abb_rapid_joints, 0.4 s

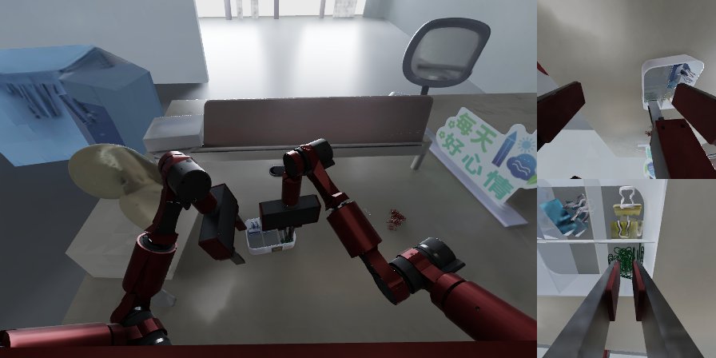R joints 150 -105 -114 -52 15 112 21, 523 -61 46, 0 0 -100, 18 -98 0, 12. L joints -110 -116 128 -108 -10 125 -141, 448 71 127, 0 -34 -94, 100 0 0, 92. Torso joints 554. Base. Head 0 45. Camera 92 -5 717, 71 0 -71, -1 -100 -1
T_ROB_R: MoveAbsJ [150.1,-105.1,-114.5,-51.8,15.3,111.6,20.5], vmax, fine, tool0;
T_ROB_R: g_MoveTo 12.4;
T_ROB_L: MoveAbsJ [-110.0,-115.6,128.2,-108.2,-9.9,125.3,-140.8], vmax, fine, tool0;
T_ROB_L: g_MoveTo 92.0;
Set_torso [554.4];
Set_base [0.0,0.0,0.0];
Set_head [0.0,44.7];

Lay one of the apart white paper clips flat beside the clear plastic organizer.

T_ROB_R: MoveAbsJ [150.6,-105.1,-114.0,-53.0,15.4,113.4,20.5], vmax, fine, tool0;
T_ROB_R: g_MoveTo 14.4;
T_ROB_L: g_MoveTo 91.0;
